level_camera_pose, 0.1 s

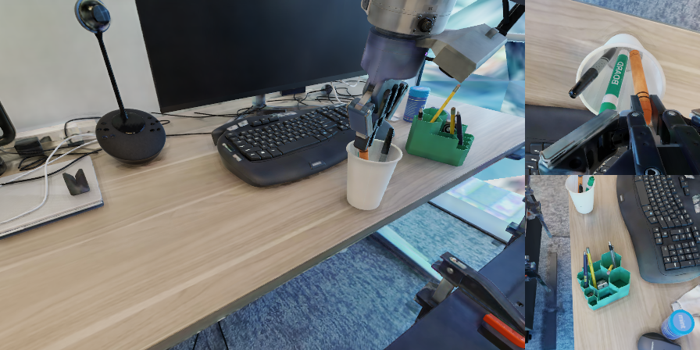R 159 199 414, -7 98 17, -70 7 -71, 14. Camera 330, -2 53 85, 100 3 0
R540550353493598517430507429014

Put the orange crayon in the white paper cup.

R539551354493598517430507429000
